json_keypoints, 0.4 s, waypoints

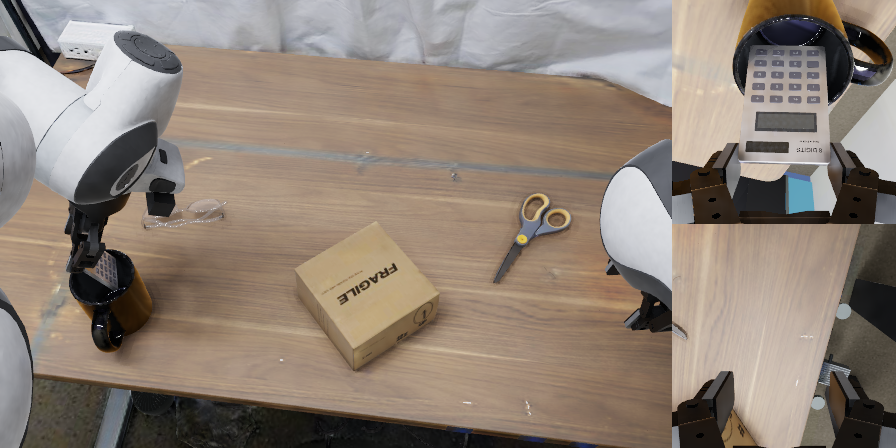R 377 -254 282, 2 4 -100, -98 -19 -3, 56. L 425 412 186, -19 47 -86, -93 -37 0, 52. Camera 23 24 878, 56 6 -82, 11 -99 0
{"right": {"points": [374.0, -258.5, 401.5, 413.8, -246.7, 282.7, 339.6, -261.5, 280.5]}, "left": {"points": [447.3, 356.3, 289.7, 391.9, 398.9, 185.9, 458.3, 425.7, 186.1]}}

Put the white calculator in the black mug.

{"right": {"points": [537.5, -260.4, 320.5, 555.9, -226.4, 200.7, 494.8, -271.6, 202.6]}, "left": {"points": [442.3, 355.4, 243.7, 405.2, 405.3, 139.9, 434.2, 417.0, 139.8]}}
